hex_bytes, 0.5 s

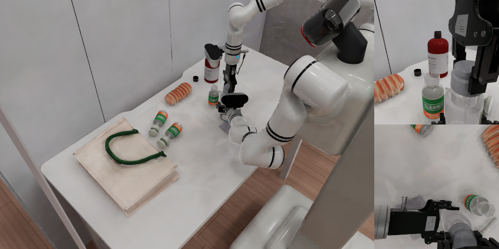R 169 841 995, 0 100 1, -28 0 96, 42. L 168 927 986, -7 42 90, 100 0 7, 55. Camera 974, 0 73 68, 100 0 0

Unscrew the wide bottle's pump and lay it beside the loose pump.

81180857380080080070880A80F804800800800388
